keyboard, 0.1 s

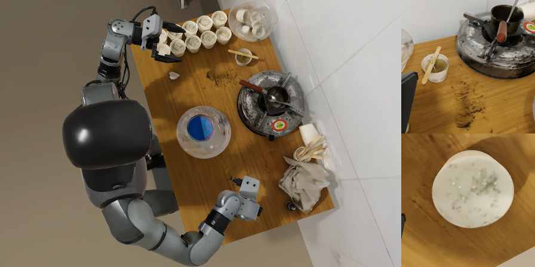R 109 977 -61, -1 100 0, 93 1 -38, 82. L -65 807 393, 95 28 -11, -10 -3 -99, 82. Camera 1044, -1 99 17, 100 1 0

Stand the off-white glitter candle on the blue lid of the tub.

R> f3
